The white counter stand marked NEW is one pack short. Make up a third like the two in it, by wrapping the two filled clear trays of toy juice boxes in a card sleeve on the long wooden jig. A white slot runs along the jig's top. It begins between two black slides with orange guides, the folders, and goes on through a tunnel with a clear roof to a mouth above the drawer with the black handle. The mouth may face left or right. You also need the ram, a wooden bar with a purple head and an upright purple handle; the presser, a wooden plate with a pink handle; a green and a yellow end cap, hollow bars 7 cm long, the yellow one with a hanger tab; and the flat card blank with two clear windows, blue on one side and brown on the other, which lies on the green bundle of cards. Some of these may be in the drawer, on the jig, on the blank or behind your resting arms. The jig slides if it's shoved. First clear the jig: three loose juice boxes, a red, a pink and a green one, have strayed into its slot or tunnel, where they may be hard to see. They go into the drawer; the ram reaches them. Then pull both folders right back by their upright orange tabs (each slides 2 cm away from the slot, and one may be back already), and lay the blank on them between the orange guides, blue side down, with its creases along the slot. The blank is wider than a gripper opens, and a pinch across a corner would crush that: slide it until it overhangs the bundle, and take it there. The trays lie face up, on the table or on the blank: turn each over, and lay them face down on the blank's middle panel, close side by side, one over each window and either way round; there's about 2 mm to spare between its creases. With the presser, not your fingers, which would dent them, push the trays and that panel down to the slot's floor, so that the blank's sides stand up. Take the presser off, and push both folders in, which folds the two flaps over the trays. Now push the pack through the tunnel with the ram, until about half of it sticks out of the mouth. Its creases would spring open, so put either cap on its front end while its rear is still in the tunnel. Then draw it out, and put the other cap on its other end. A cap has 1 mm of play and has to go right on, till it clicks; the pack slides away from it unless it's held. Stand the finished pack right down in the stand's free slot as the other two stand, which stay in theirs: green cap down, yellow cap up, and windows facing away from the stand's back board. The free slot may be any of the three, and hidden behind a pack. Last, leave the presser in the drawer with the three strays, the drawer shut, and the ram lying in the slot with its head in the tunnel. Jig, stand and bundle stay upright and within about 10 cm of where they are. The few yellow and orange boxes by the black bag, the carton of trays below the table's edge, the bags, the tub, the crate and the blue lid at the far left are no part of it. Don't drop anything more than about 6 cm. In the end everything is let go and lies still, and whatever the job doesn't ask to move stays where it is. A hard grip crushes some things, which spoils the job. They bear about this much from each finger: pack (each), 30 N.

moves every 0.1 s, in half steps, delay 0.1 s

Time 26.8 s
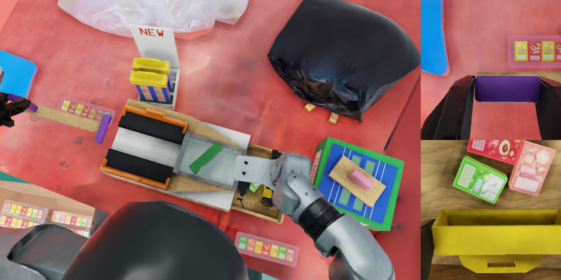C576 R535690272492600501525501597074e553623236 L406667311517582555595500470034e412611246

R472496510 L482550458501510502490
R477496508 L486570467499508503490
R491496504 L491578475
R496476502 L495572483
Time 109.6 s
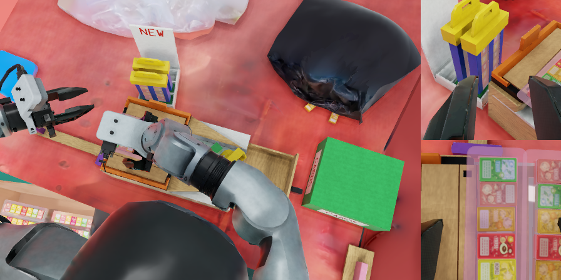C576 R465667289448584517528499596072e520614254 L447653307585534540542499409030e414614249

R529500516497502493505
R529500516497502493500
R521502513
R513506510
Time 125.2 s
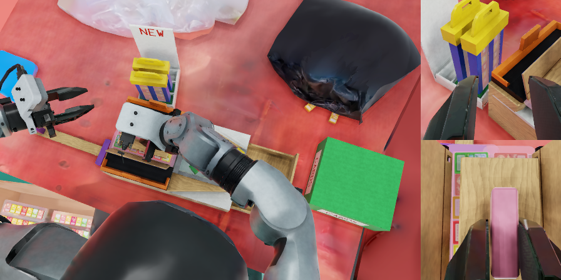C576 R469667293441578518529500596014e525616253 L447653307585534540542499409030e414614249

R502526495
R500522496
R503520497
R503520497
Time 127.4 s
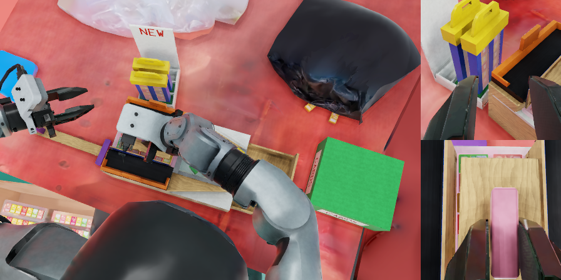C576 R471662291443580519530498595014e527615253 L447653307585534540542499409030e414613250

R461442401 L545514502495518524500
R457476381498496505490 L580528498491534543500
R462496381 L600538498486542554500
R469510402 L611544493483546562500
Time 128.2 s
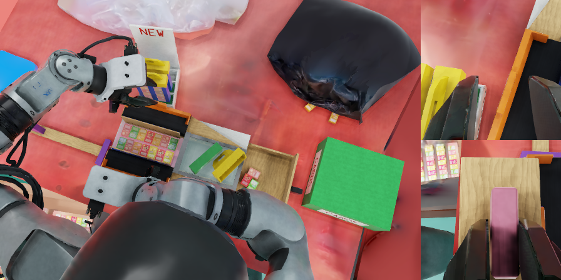C576 R462660265442579519530499595014e527625248 L478659310568573504501504400030e423611269

R496496491e505488507 L495528493494506522500
R494496492 L488512497498500510500
R495496493
R497496497 L502496504
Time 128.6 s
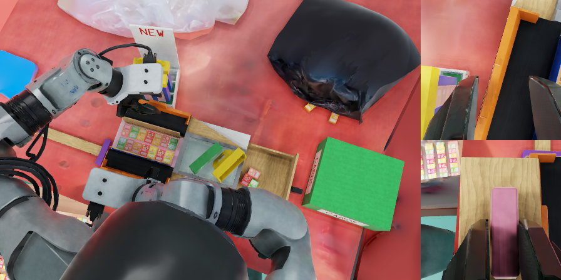C576 R462660264442580519530499596014e527624249 L479664308558581497497498400030e427614272

R497496497 L502496504
L502496504
hold
hold
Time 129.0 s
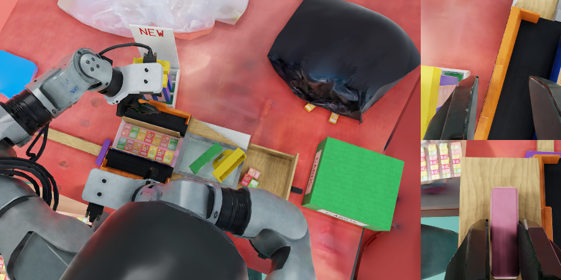C576 R461659264442579518529500596014e527624249 L479664308558581497497498400030e427614272

hold
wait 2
R501512502 L500512500
R500524500 L500524500
R500536500 L500532500
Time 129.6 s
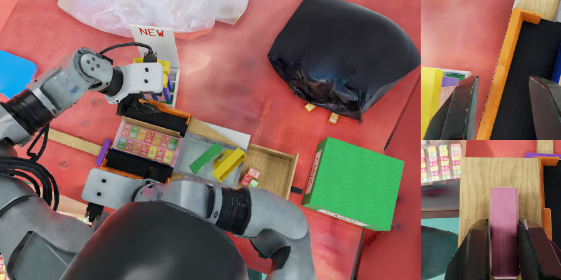C576 R461660264441579518529500596014e527624249 L479665308558581497496499400030e427615272

R501540502 L497536499
R503528507 L495524493
R504514514 L493514488
R505506517 L493504483
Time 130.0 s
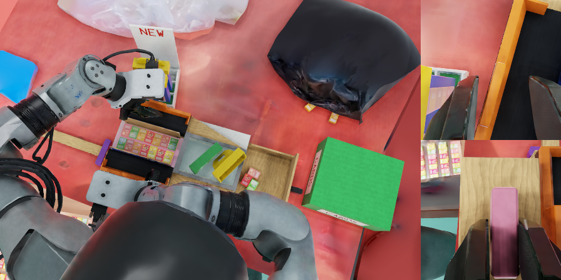C576 R461665264441579518529500596014e528625248 L479669308558581497497499400030e427617272

R505504517 L494502481
R507504517 L494502476
R508504518 L493502475494500502500
R510504524 L493504473492502501500
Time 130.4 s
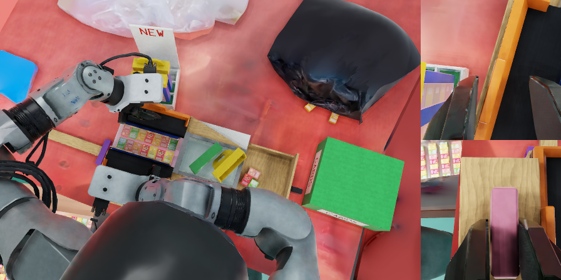C576 R461665266440579515527502596014e529624249 L478669307558581500497502400030e425616271

R509504525 L494504472492502501500
R509502525 L493506475492502501500
R510502528506504498490 L493506475492500501500
R511502530507504497490 L494506476492500501500
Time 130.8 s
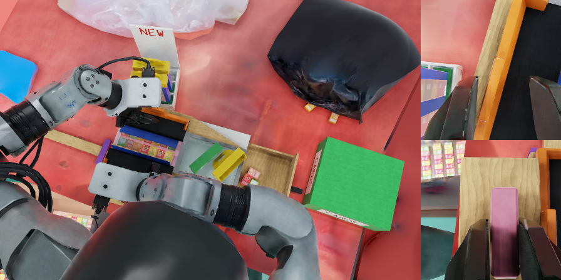C576 R461665266440579513526504597014e529623249 L477668305558582499496502400030e424615270

R512502532507504497490 L494506476494500501500
R512502532507506497490 L496506480494500501500
R513502534510506498490 L496506480
R512502532510508498490 L496506482494500501500
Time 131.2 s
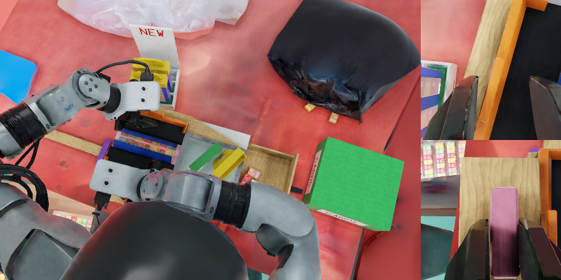C576 R461665267439579511524505597014e529622250 L477669303558582500497502400030e423614269

R511500530510508498490 L496506482492500501500
R512500528509508496490 L496506482492500501500
R511500526509506496490 L496506482491502500500
R512500528509508496490 L496506482491502500500
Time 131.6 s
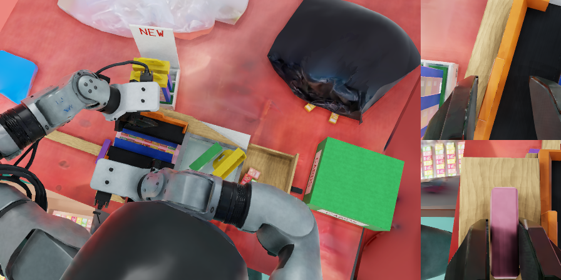C576 R461665267439578511524505597014e529622250 L477668303558582501498503400030e423613269

R512500528509508496490 L496508482490502502500
R510500524509506496490 L496508482490502502500
R508500514 L496508482492502501500
R503502503 L497508484492502501500
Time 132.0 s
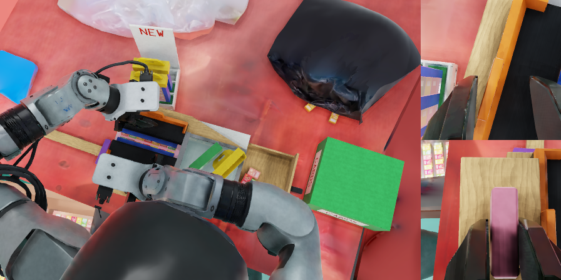C576 R462665270440579516527501596014e529621250 L477668303558581501498502400030e423613269

R503502503 L497506484492502501500
R503502503 L497508484492502501500
R503502503 L497508484492502501500
L497508484492502501500
L497508484492502501500
L497508484494502501500
L497508484492502501500
L498506486494502501500
L498506486492502501500
R499478494 L499484494492502501500
R497456484 L502460504492502501500
R529430492505516507490 L459458511520486500523
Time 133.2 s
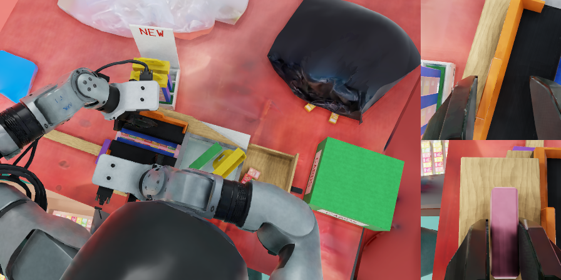C576 R464663270443580517528499596014e531622249 L476666302557582496496498400030e424607268

R558416503512530517490 L419462524549470498523
R582420497510536524490 L405466533571464493513
R580428489512534528490 L451452548587468473500
R585432500515538530490e586510441 L432466540586460471500
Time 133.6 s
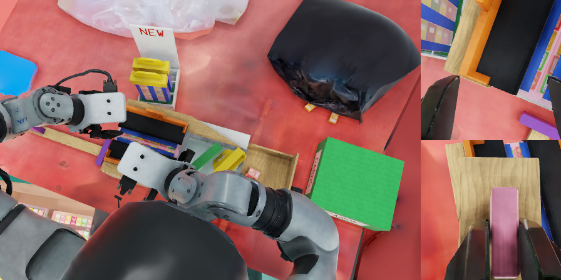C576 R478652276446573541552490585014e539623245 L460664303550583525509524403053e425590267

R587436506518538531490e584500433 L388500509575456491500
R584440507519540533490 L382504505573458497500
R578444508519542533490 L378506501569458498500
R587470506512550528490 L373510499543452492500
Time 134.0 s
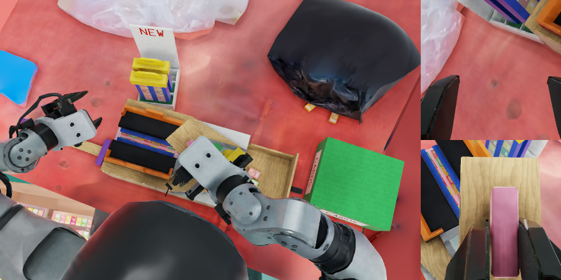C576 R500642281456559567577487562014e554625232 L444663307544554572536562431053e422594264

R591494500503554527490 L367516495516448482500
R584536487487554521490 L379520494484448472500
R574562479477552517490 L390522493463452466500
R563586470469552514490 L403522492455454461500
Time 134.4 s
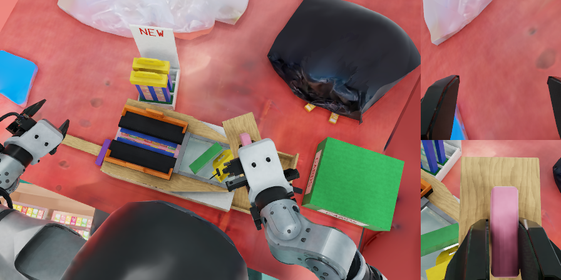C576 R522645282484556581597494523014e558629217 L423668305526551582565554446053e416604259

R562596467464552513490 L402524490452452460500
R545606463464552513490 L407530486449452459500
R530618459463552514490 L408534483448450460500
R509606461469544514490 L425526487458458468500
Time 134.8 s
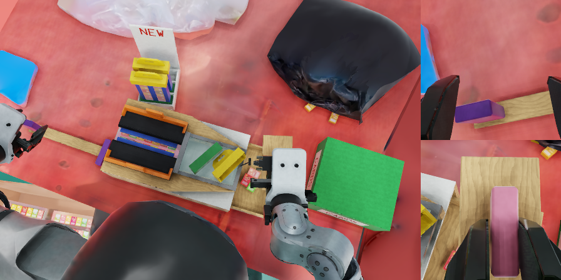C576 R535660278509570571600497491014e555634211 L411673303523568570585521452053e416604258

R499590468474534511490 L441522491465464474500
R482554479485516511490 L467508504483480486500
R475528487492504512490 L475502502493488499500
R468512492497496512490 L480500500500496504500
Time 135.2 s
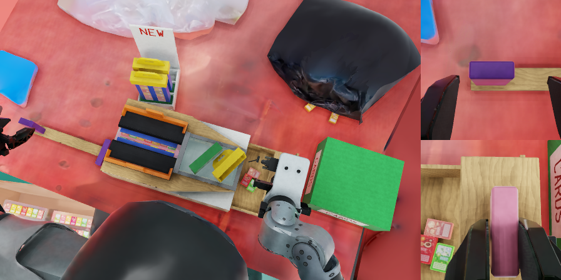C576 R540672274523578559595495470014e550638210 L404677301524576560594497465053e415605255

R466510491497494514490 L481500497501496506500
R464510492497492514490 L481500497501498506500
R464510492497492514490 L483500496499498507500
R472506495500494511490 L487500499501498506500
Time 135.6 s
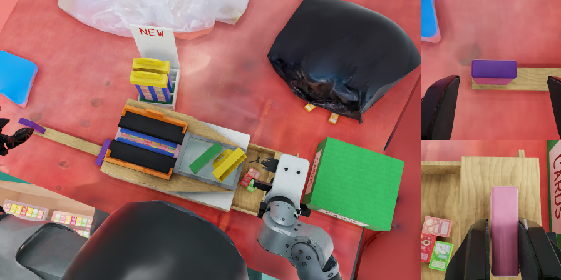C576 R539673273522578558595495470014e550639209 L403677301524576560594497466053e415605255

R481504497499496507490 L490500498
R488502498 L495500498
R494500501 L497500497
hold
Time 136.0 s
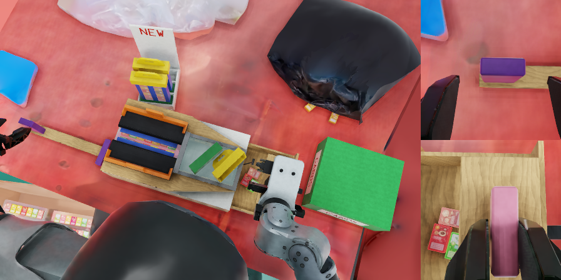C576 R536674273518579558596499471014e549639209 L402677301522577560594499467053e415605255

hold
hold
hold
R502506499 L502510506
R502512499 L507520510
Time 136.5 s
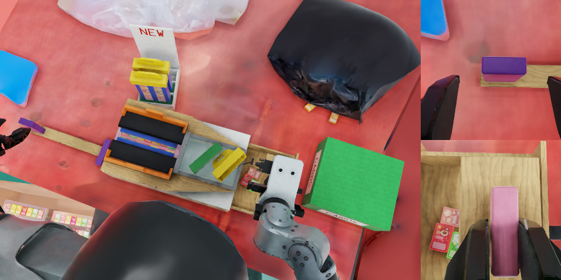C576 R536674273518579558596499472014e549639209 L402677302522577561594499467053e415606255

R504520498 L506538515
R507524497 L506550513
R506518498 L501536506
R509518496500502500490 L496524500495502504500
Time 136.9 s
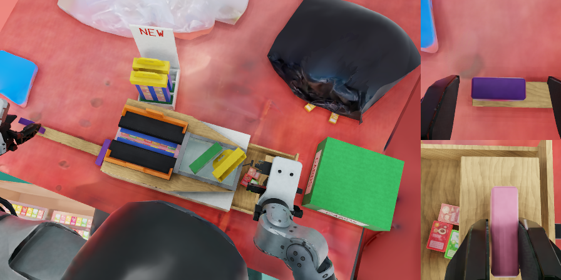C576 R536677273517580558596500472014e549639208 L404683305523575562594498467053e415613254

R511522495 L496520502e502526490
R511530495 L501518506e502528490
R508530499 L502510510
R508522499 L503502512
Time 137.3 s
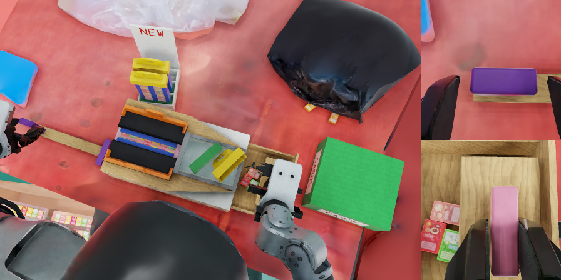C576 R537681272517580558596500472014e549640207 L403687305522577560594500467053e416617253

R504520498 L502502506500500500492
R501518497 L502500504500500500492
R503518497 L502498504502500499484
R502516499 L502498506502500499484
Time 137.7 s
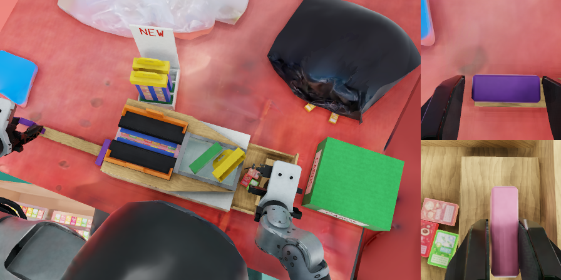C576 R537684272517580558596500472014e548640207 L404687306521577560594500467043e416618254

R502512499 L502498506502500499484
R501512497 L502498504502500499484
R501512497 L501498502502500499492
R501510497 L501498502500500500492
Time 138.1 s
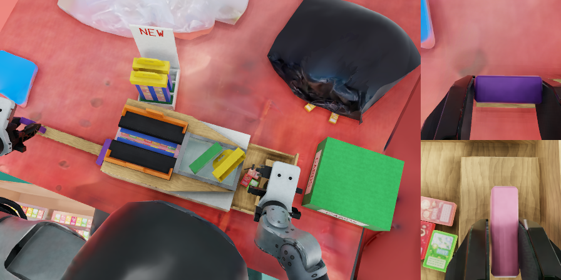C576 R537686272517580558596500471014e548640207 L404687306522577560594500467034e416618254

R502508499 L500500500500500500492
R502506499
R501504497
R501502497499502498514
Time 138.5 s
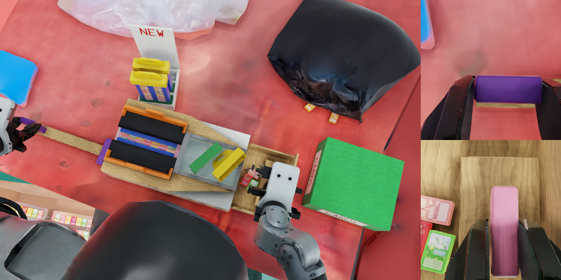C576 R537687272517580557596500471014e548640207 L404687306522577560594500467034e416618254

R501502497500502500510
R501502497500500500506
hold
hold
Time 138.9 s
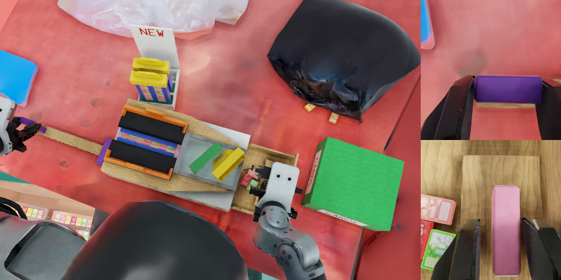C576 R537687272517580557596500471023e547640207 L404687306522577560594500467034e416618254

hold
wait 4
R500478500 L501488502
R500456500 L499478503
R503438488503484501500 L501462508
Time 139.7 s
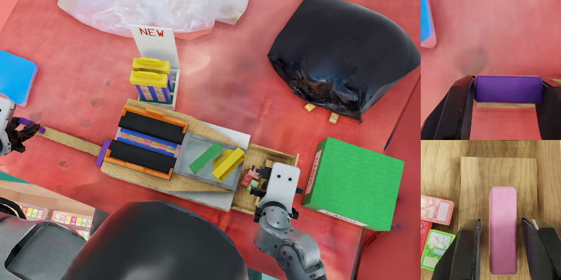C576 R538684272519580557596498471023e550638205 L403686305521578559594500466034e416616254

R504430479508466503500 L503452516
R510446467512448503492 L503446523505496496490
R506466465514436507492 L505448526505494496490
R518482470515432504487 L506448530505494496490
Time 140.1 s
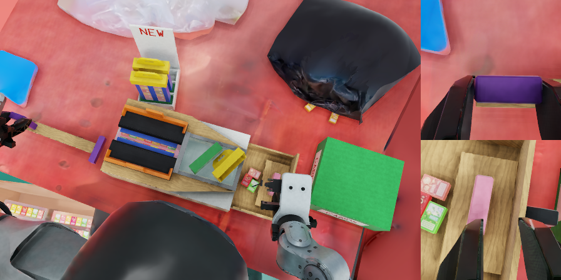C576 R541677266505579561600499492018e556631200 L402678307520578559594501466034e415609255

R522486480519430505489 L508448529506494498490e501462502
R523494488517442504492 L513450525503492497490e503458501
R524504490514452503500 L526446530506494498490
R515524500509472500500 L537450536508496494490
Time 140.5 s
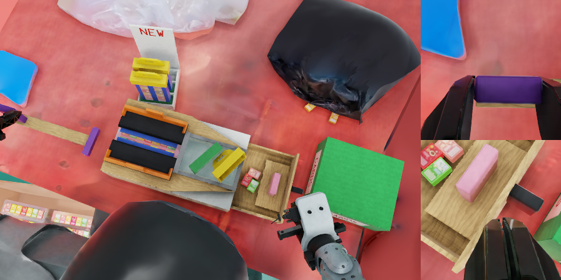C576 R545676261479573565595501530000e562620192 L401670308516580558595504469034e415601256

R513546499504488498500 L540458537513494490490
R507548501 L532466538517496488490
R509540500 L519478524510498493490e488504477
R503522503 L503492507e488510477
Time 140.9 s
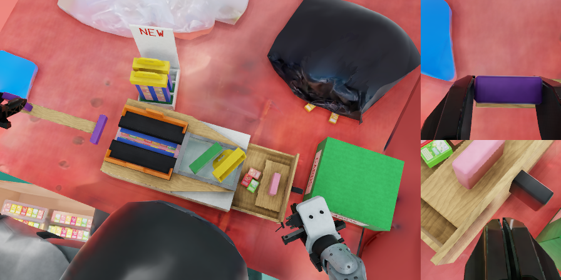C576 R546683260473571564592501538000e560623192 L406665313517577561596502471034e416596257

R498510505
R491500508 L496506491
R487498510 L496502495
R481498512
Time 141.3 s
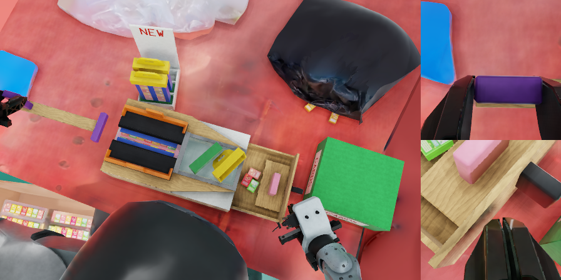C576 R544685260473572564592500539000e559625193 L406664313517577561596502471034e415597254

R481498512 Le489514481
R460498518 Le489516479
R440496522 L498504496
R426496526
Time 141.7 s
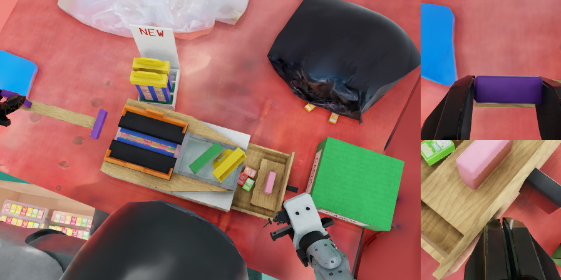C576 R540685262474572564593500538000e558627194 L406664313516576562596502473034e414598252

R428496525e476540519 L503496503
R425498524e470542522 L502496506
R430498524 L502498504
R451498517
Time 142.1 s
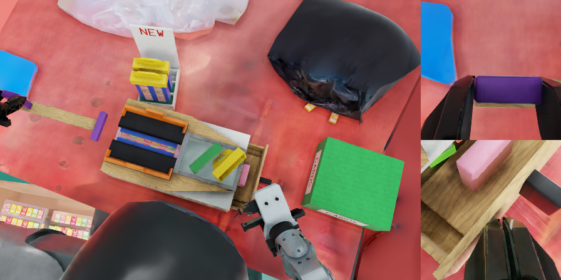C576 R526685266473571565593500538000e554633198 L406664313517577562596502472034e414598252

R465498511 L497502497e495510489
R476498506 Le495510489
R475498507
R476496506
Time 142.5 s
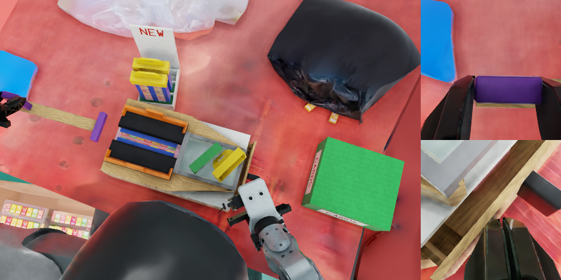C576 R521685268475572565593499537000e552637201 L406665313517577562596502472034e413599251

R479496507 L503496503
R485496505 L503496503
R488496503
R490496502
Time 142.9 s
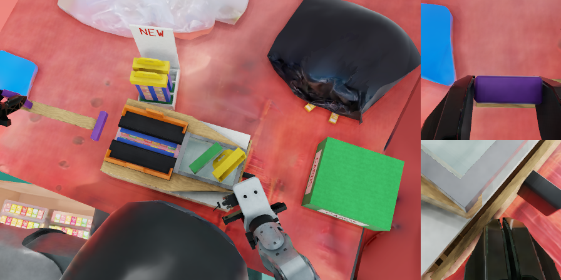C576 R519685269475572564593499538000e551638202 L406664313517577562596502472034e413599251

R490496502
R490496502
R491496504
R493498503
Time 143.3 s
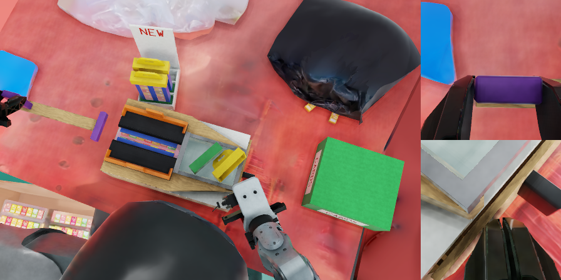C576 R519685269475572564593499538000e551638202 L406664313517577562596502472034e413599250

R494498502
R494498502
R496498502
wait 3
R516482497 L507504497
R535466491 L515506495
R537438495500498500540 L524506494498502501490
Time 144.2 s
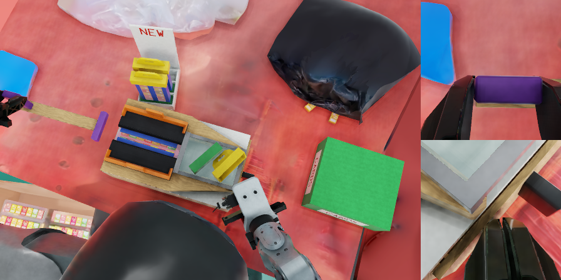C576 R519683269473571565592500540000e552637202 L407664313517577562596502472034e413599250

R533430495497498497540 L527506493
R522422495494496496540 L529506492
R520446496496498495540 L522504495
R502454506491492493537 L516502497
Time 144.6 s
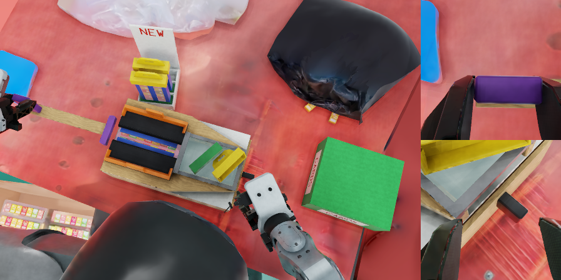C576 R523669268469571563590500544060e557632205 L412666311517577561596502471034e413599249

R487452516487486490521 L512502497
R476442521484480489506 L511502495
R490472502485488491500 L509502496
R483496507485488491500 L503504497
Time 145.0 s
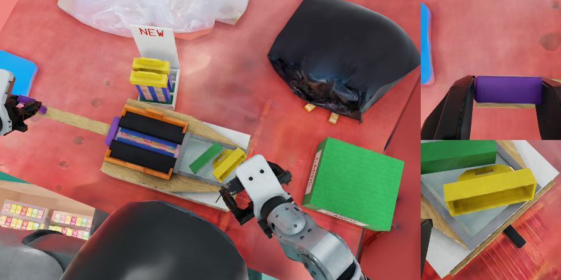C576 R517660273464574557585499553081e557630216 L413666311517577562596502471034e413599249

R470508522486488489500e490480572 L501506497
R457506532486484489500e484472583 L499508498
R469514520485490491500 L498508496
R476520515489494494500 L498508496
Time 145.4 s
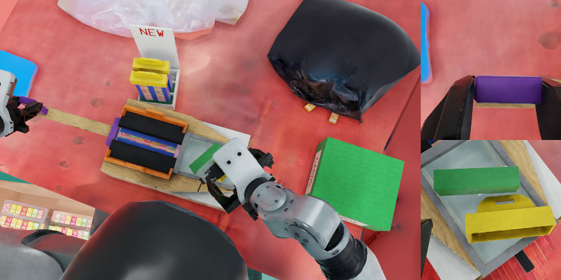C576 R510658277462578549578499563081e555628228 L414667311517577562596502471034e413599249

R485520515492498492500 L499506498
R490518517495498493500e495478528 L499508498
R495514518497500493500e501474523 L500506500
R497512514496502495500 L499506498
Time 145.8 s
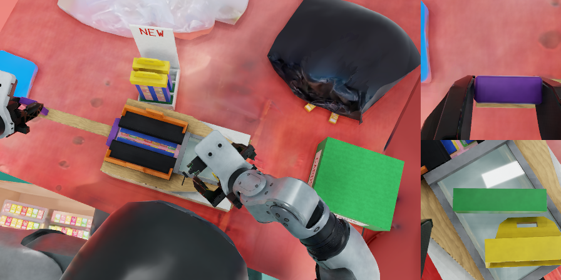C576 R504661280461581544575499567081e552626234 L414667311517577562596502471034e413599249

R501508506 L503504497
R509504507 L507504495
R512500508 L508504494
R512498508e510486502 L508504494
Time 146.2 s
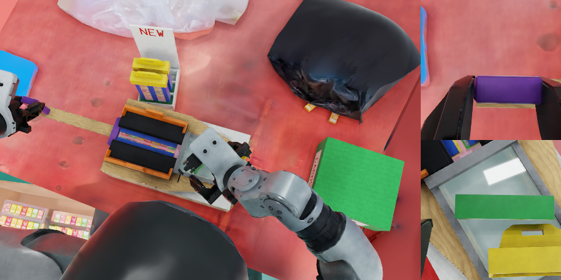C576 R502662279460582542574501567081e552624236 L414667311517576562596502471034e413599249

R515498509e510484502 L512504493
R511498506 L513504494
R509500505 L515504494
R508500503 L517504495
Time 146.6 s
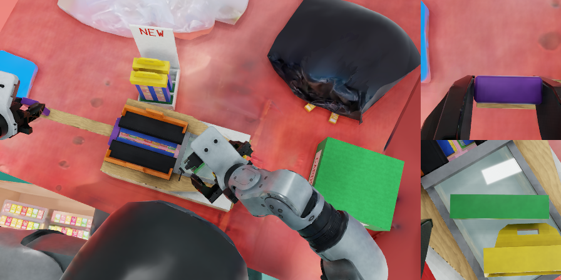C576 R503662280462582542575501567081e552623237 L414667310515576563596503473034e413599248

R505498502 L515502495
R503498503 L515504495
L516504497
L516504497
